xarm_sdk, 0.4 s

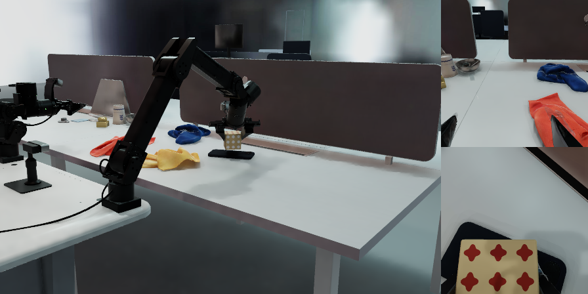R 530 -217 61, 43 46 -78, 72 -69 -1, 54. L 246 294 162, 100 -1 -1, -1 -100 1, 88. Camera -553 -1076 373, 74 63 -24, 64 -76 0
right.set_servo_cartesian([529.8, -216.9, 61.3, -179.0, -39.1, 45.6])
right.set_gripper_position(526)
left.set_servo_cartesian([246.1, 294.4, 162.5, 143.5, -89.1, 36.1])
left.set_gripper_position(850)

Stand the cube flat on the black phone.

right.set_servo_cartesian([528.8, -215.6, 45.6, -178.7, -38.6, 45.8])
right.set_gripper_position(125)
left.set_servo_cartesian([246.1, 294.4, 162.6, 143.0, -89.1, 36.5])
